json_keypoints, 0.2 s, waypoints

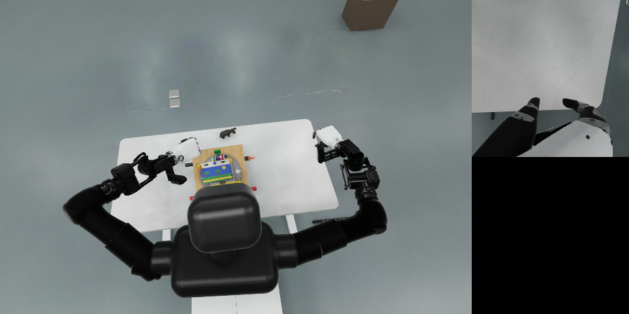R 489 -446 174, 28 23 -93, 94 15 32, 30, tips -3 141 199, -2 174 212, -20 118 166, -41 123 160, -62 131 156. L 458 134 211, 48 5 -88, 25 -96 9, 47, tips 13 112 203, 13 177 215, 27 115 170, 49 119 164, 70 124 158. Camera -108 -35 1151, 49 -3 -87, -8 -100 -1
{"right": {"points": [455.3, -473.2, 285.8, 465.4, -449.7, 165.9, 512.2, -442.0, 181.8], "thumb": [-3.3, 140.9, 199.1], "index": [-2.5, 173.7, 211.5], "middle": [-19.5, 118.0, 166.2], "ring": [-41.2, 123.4, 160.2], "little": [-62.4, 131.0, 156.1]}, "left": {"points": [400.1, 128.8, 315.9, 466.2, 102.2, 213.8, 449.5, 166.4, 208.0], "thumb": [13.1, 112.1, 203.0], "index": [13.4, 176.8, 215.1], "middle": [26.8, 115.4, 169.8], "ring": [48.8, 119.4, 163.8], "little": [70.2, 124.5, 157.8]}}

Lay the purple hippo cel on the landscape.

{"right": {"points": [455.1, -473.1, 285.8, 465.6, -449.6, 166.0, 511.9, -442.0, 181.8], "thumb": [-3.3, 141.5, 198.7], "index": [-2.4, 174.2, 211.5], "middle": [-19.5, 118.0, 166.1]}, "left": {"points": [432.6, 145.9, 306.4, 497.3, 116.9, 202.9, 473.9, 185.5, 194.7], "thumb": [13.1, 112.7, 202.9], "index": [13.5, 176.1, 215.2], "ring": [48.7, 119.4, 163.7]}}
